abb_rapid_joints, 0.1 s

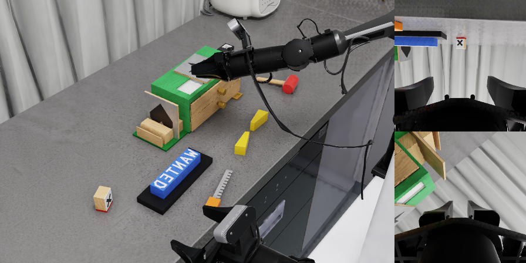R joints 39 95 -67 45 -10 4, 422 -6 195, 83 47 -28, -16 70 69, 23. L joints 0 0 1 7 12 -9, 184 303 105, 99 2 -14, -2 100 -3, 89. Camera -188 752 806, 49 -60 -63, -78 -63 0
T_ROB_R: MoveAbsJ [39.0,94.9,-66.7,45.4,-10.4,4.5], vmax, fine, tool0;
T_ROB_R: g_MoveTo 23.3;
T_ROB_L: MoveAbsJ [-0.3,-0.3,1.5,7.5,11.7,-9.3], vmax, fine, tool0;
T_ROB_L: g_MoveTo 88.6;

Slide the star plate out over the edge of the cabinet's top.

T_ROB_R: MoveAbsJ [34.9,92.5,-67.2,43.3,-2.7,12.4], vmax, fine, tool0;
T_ROB_R: g_MoveTo 42.9;
